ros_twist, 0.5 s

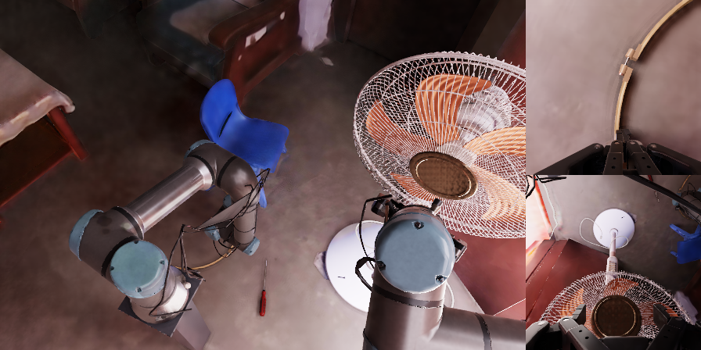R 238 -185 1074, 62 -14 -77, 22 97 0, 88. L 478 361 20, 0 0 -100, -17 99 0, 3. Camera -142 -61 1676, 49 23 -84, 42 -91 0

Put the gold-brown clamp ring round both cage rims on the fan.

right_twist: {linear: {x: 0.000, y: 0.000, z: 0.000}, angular: {x: 0.00, y: 0.00, z: 0.00}}
right_gripper: {position: 0.088}
left_twist: {linear: {x: 0.010, y: -0.048, z: 0.000}, angular: {x: 0.00, y: 0.00, z: 0.00}}
left_gripper: {position: 0.000}
